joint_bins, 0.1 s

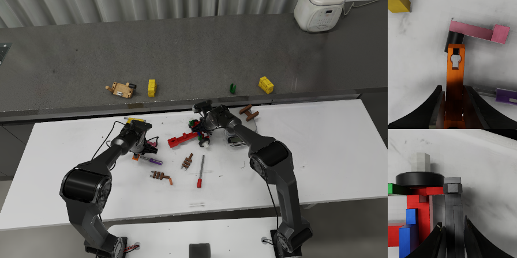R joints 28 125 -97 -2 43 8, 463 -54 46, 34 16 -93, 39 -92 -1, 17. L joints -16 102 -64 13 46 -8, 359 232 60, 24 14 -96, -28 -94 -21, 16. Camera -98 10 933, 53 -1 -85, -5 -100 -2

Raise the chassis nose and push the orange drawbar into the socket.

128 128 128 126 129 128 0 128 129 125 121 131 145 0
